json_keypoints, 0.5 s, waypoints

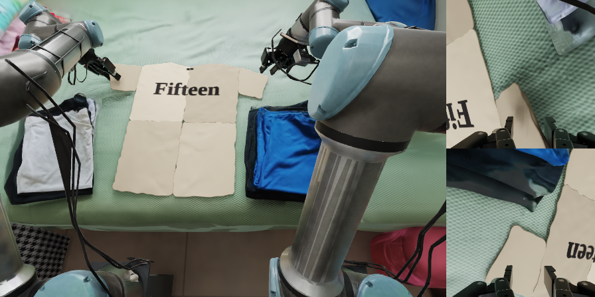R 720 -145 115, 5 46 -89, -21 87 44, 42. L 751 453 51, -2 -46 -89, 30 84 -44, 42. Camera 60 -10 802, 44 3 -90, 1 -100 -3
{"right": {"points": [713.9, -200.3, 221.1, 726.3, -172.6, 100.8, 713.0, -118.1, 128.2]}, "left": {"points": [753.4, 508.1, 157.9, 760.7, 479.3, 37.6, 741.9, 427.1, 64.8]}}

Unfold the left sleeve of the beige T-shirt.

{"right": {"points": [714.2, -200.5, 221.9, 726.6, -172.8, 101.7, 713.3, -118.3, 129.1]}, "left": {"points": [753.2, 535.5, 156.6, 760.5, 504.1, 36.9, 741.5, 452.3, 65.5]}}
